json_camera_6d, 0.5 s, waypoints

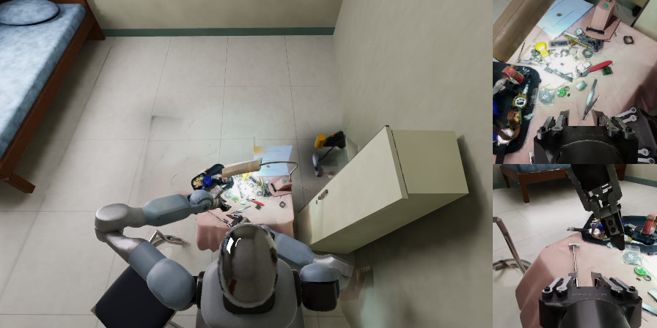R -116 297 1434, -64 -14 75, 61 -69 39, 26. L -98 218 1397, 34 20 92, 67 64 -38, 40. Camera 1435, -1 -52 -85
{"right": {"position": [-0.116, 0.297, 1.434], "rotation": [-0.463, -0.712, -0.527, 0.610, -0.688, 0.393], "gripper": 0.026}, "left": {"position": [-0.098, 0.218, 1.397], "rotation": [0.662, -0.744, -0.088, 0.667, 0.639, -0.384], "gripper": 0.040}}

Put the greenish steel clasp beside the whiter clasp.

{"right": {"position": [0.070, 0.304, 1.368], "rotation": [-0.380, -0.774, -0.507, 0.770, -0.568, 0.291], "gripper": 0.026}, "left": {"position": [-0.044, 0.228, 1.455], "rotation": [0.355, -0.935, -0.006, 0.913, 0.348, -0.212], "gripper": 0.041}}
